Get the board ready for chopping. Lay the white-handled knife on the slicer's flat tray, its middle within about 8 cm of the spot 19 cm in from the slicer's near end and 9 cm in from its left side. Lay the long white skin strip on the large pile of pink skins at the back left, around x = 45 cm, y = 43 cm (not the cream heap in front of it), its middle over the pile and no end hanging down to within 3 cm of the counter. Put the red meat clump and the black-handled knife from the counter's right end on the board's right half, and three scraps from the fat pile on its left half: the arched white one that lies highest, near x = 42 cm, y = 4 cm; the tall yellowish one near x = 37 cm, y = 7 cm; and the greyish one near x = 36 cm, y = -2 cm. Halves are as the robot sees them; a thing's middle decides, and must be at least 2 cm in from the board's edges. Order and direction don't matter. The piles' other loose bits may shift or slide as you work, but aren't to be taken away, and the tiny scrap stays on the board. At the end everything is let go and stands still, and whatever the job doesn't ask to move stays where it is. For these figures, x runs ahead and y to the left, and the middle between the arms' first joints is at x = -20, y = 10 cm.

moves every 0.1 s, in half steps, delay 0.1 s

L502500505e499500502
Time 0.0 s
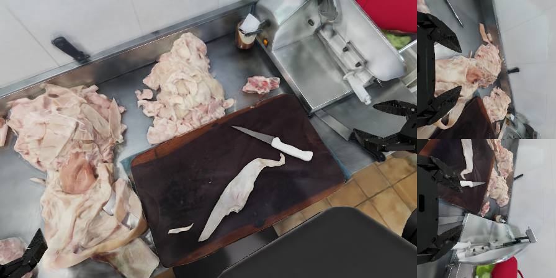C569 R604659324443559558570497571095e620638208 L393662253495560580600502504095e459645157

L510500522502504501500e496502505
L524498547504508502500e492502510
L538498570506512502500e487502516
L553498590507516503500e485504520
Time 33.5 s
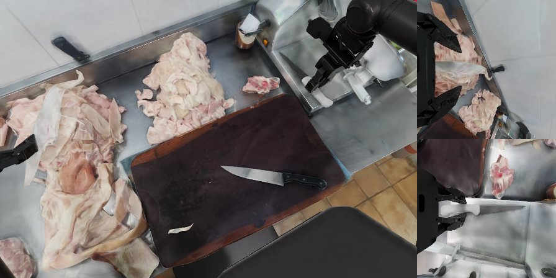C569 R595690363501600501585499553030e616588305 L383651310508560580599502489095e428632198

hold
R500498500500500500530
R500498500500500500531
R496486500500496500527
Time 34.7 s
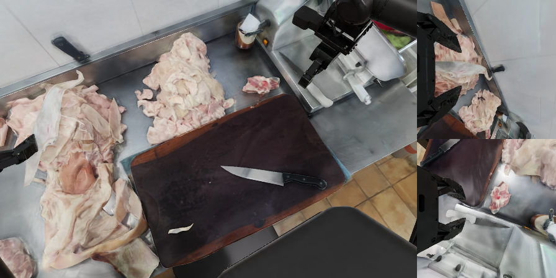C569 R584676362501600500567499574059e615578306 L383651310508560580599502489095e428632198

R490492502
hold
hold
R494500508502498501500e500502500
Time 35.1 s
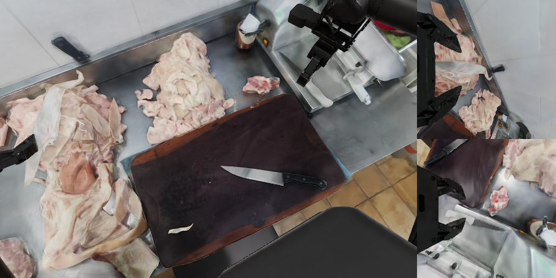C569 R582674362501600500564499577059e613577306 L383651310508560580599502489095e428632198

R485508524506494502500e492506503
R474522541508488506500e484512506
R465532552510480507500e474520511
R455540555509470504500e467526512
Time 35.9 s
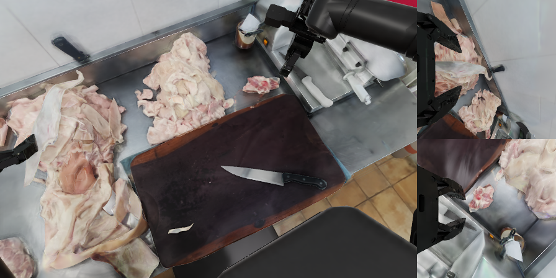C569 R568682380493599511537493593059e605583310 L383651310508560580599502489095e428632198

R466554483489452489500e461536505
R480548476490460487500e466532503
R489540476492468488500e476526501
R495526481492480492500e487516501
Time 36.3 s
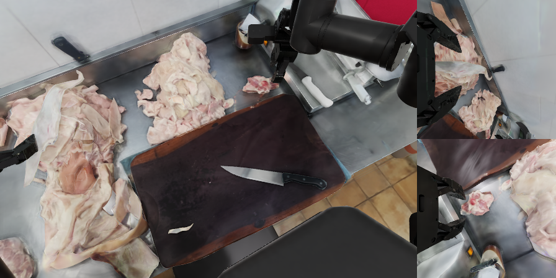C569 R560691379498600504501496600059e597590311 L383651310508560580599502489095e428632198

R500514489495494496500e494508500
R503506497
R503504497
R503502497
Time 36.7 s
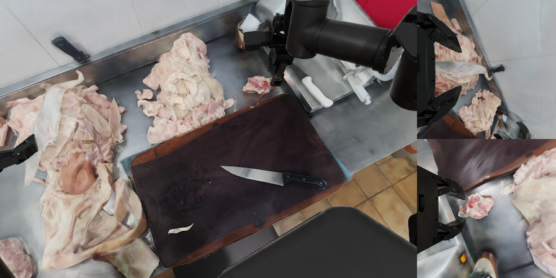C569 R560693377501600501495499600059e595592311 L383651310508560580599502489095e428632198

R503502497
R503502499
R503502499
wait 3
R500518500500492500500e499508497
R500552500502476501500e493526497
R504562495500474500500e489530495
R508540490496488498500e493520497
R502514494
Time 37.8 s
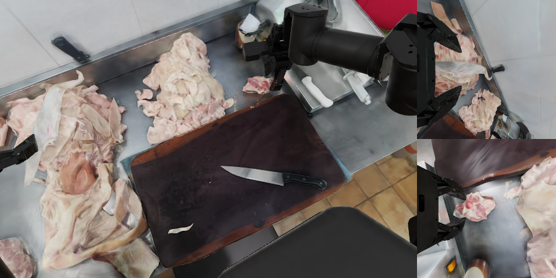C569 R560701377500600501482499598059e594595310 L383651310508560580599502489095e428632198

hold
hold
hold
R497500501500500500460
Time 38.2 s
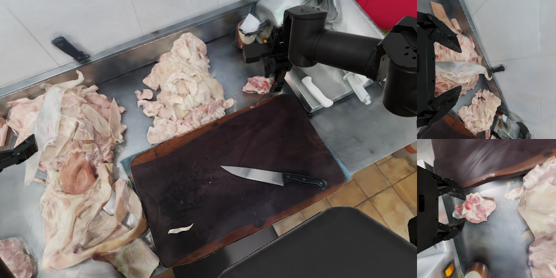C569 R561702377500600501482499598059e594596310 L383651310508560580599502489095e428632198

R497500501500500500460
R499500497500500500460
R499502497500498500460
R498502495500498500460
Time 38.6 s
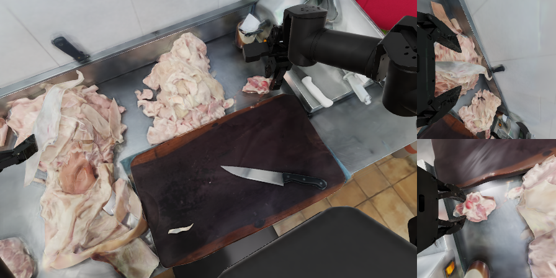C569 R561702377500600502482499598043e594596310 L383651310508560580599502489095e428632198

R498502495500498500460
R500490496
R500476496
R498446504
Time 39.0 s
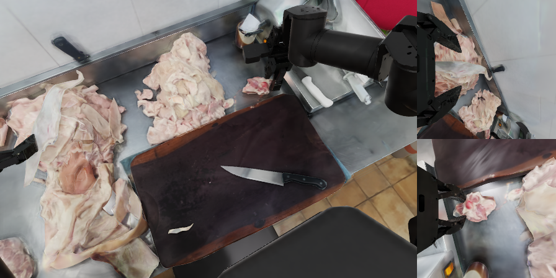C569 R560701376500600501481499598042e595595310 L383651310508560580599502489095e428632198

R497420512
R496414516
R496416514
R498448510
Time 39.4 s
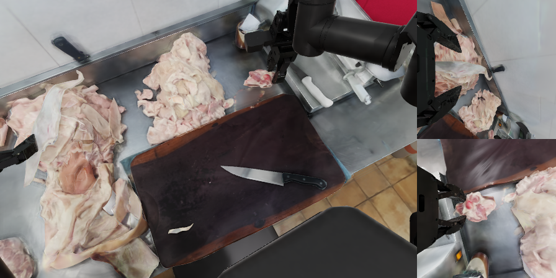C569 R560688376501600500481500598042e598589310 L383651310508560580599502489095e428632198

R498478510
R500496504
R501496503
R501496503
R501496503
R500496504
R501496503
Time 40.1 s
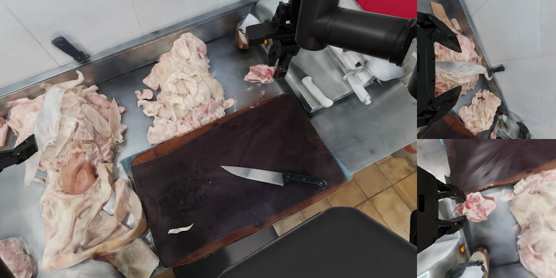C569 R560684377500600501481499598042e600586311 L383651310508560580599502489095e428632198

hold
hold
R495500496e500498500
R482502486501498503490e504492500
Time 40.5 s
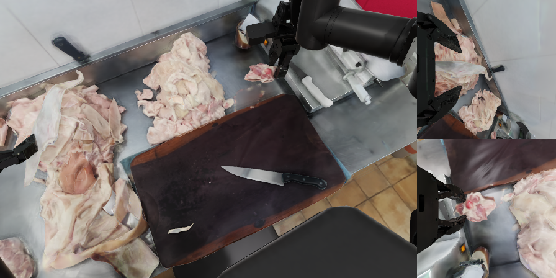C569 R560683377500600502481499598042e600586311 L383651310508560580599502489095e428632198

R467502471505494504490e512482498
R462504451505492504490e519472497
R465508429502492505490e521466496
R476512412501492503490e526464494
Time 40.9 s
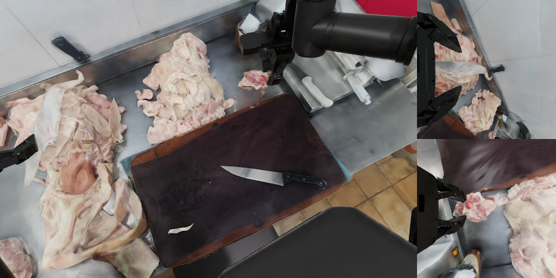C569 R553685370497600504478495597042e602582310 L383651310508560580599502489095e428632198

R491514397498492499490e527464492
R504514387497492497490e528466490
R517514388497494497490e528470490
R522512396495494496490e526474489
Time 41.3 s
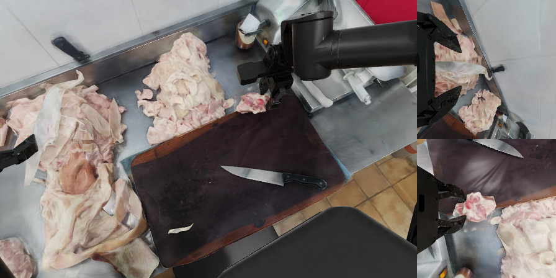C569 R552689349497600503473496596042e607576309 L383651310508560580599502489095e428632198

R524508417495496496490e518480493
R515502448e511488494
R509498480e505494498
hold
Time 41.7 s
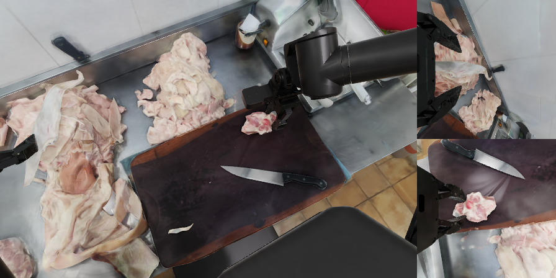C569 R556690334499600501471499596042e611572307 L383651310508560580599502489095e428632198

hold
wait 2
R498504499
R498508499
R500510500
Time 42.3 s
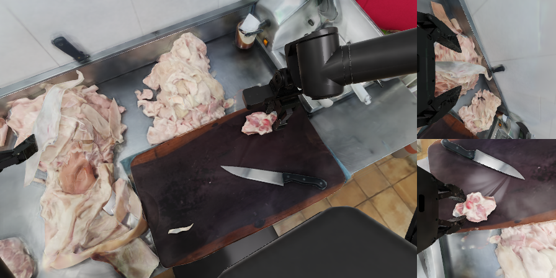C569 R556690334499600501471499596042e611572307 L383651310508560580599502489095e428632198

R501510498
R500510500
R498510499
R498510499
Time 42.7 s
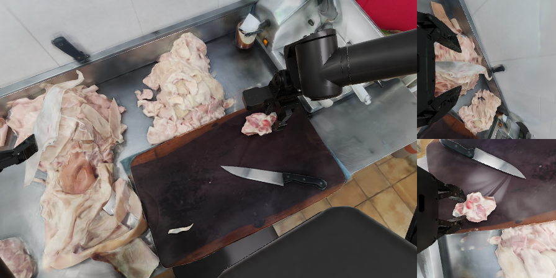C569 R556692334499600501471499596042e611573307 L383651310508560580599502489095e428632198

R499510497
R501510498
R500500500
R500500500
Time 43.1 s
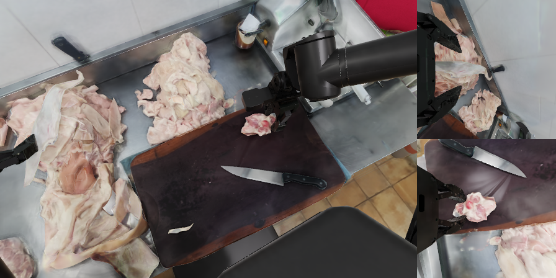C569 R556693334499600501471499596042e610573308 L383651310508560580599502489095e428632198

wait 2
R500500500500500500525
R500500500500500500525
R497488501500504500522
R496474500500506500510
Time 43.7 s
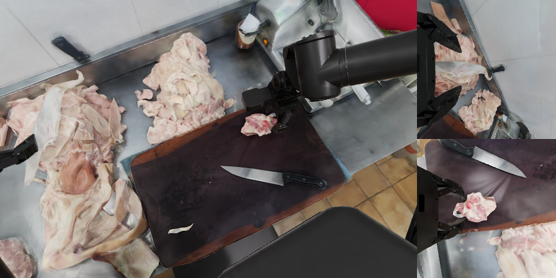C569 R556693334499600501472499596060e610573308 L383651310508560580599502489095e428632198

R486454503502514501500
R479442504502524501500
R466432509501530503500
R459430509501534503500
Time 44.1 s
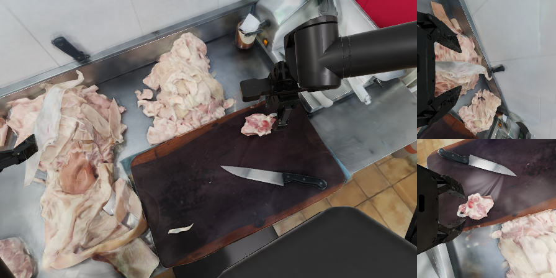C569 R554684334500600500486500599066e609571308 L383651310508560580599502489095e428632198

R462444512502530501500
R466458508502524501500
R484482502500512500500
R493496501
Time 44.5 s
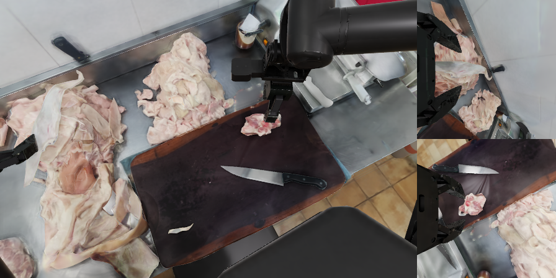C569 R547673335499600502505498600066e605569309 L383651310508560580599502489095e428632198

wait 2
R501504498
R501502498
R501502498
R493500506502502501500e497502501
R472496525507506505500e485504505
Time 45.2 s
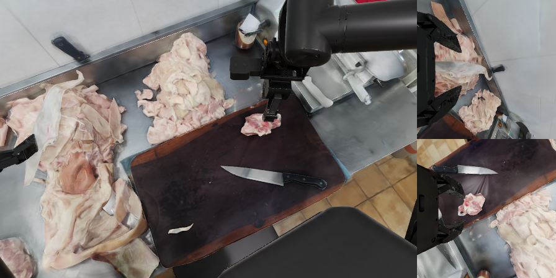C569 R547673335499600502506498600066e604569309 L383651310508560580599502489095e428632198

R443490548511508509500e467508510
R414484566516512513500e451514514
R390480571517516516500e435520516
R375480571516522520500e425528514
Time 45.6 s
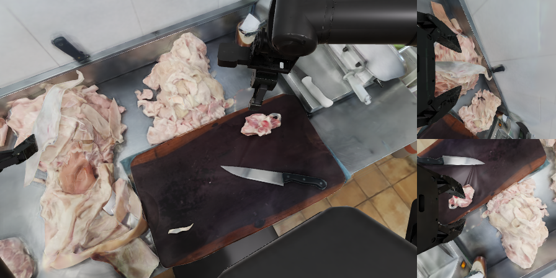C569 R534670347493599512514489598066e597571311 L383651310508560580599502489095e428632198

R367480563515524521500e417534511
R367484553510528522500e415538506
R372490535504530521500e415542501
R387500522500532522500e420544494
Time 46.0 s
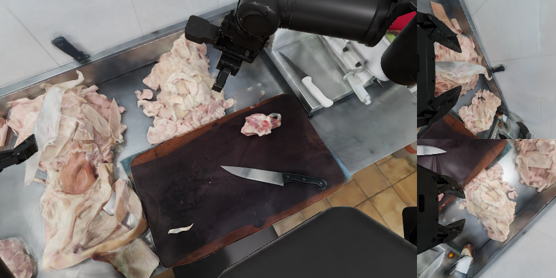C569 R508666360482595525535483592066e581577313 L383651310508560580599502489095e428632198

R404510505495530517500e428542491
R424518496490528513500e434538487
R438522487489524511500e445534486
R459520485491520507500e460526487
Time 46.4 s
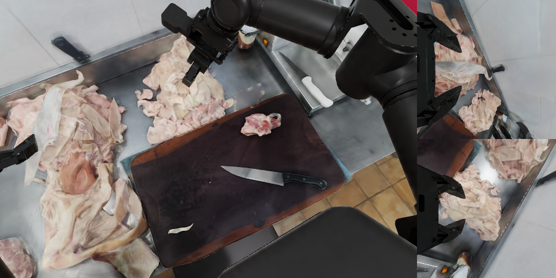C569 R490667362477594527555490583066e568584311 L383651310508560580599502489095e428632198

R477514488494512504500e477516493
R490506493e491508496
R497502497
hold
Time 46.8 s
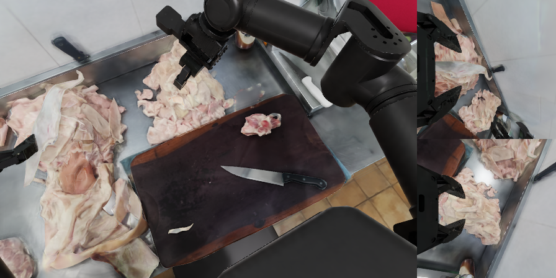C569 R486670361477594525561494579066e563588310 L383651310508560580599502489095e428632198

hold
hold
R497502501498500499481
R497504501498500499481
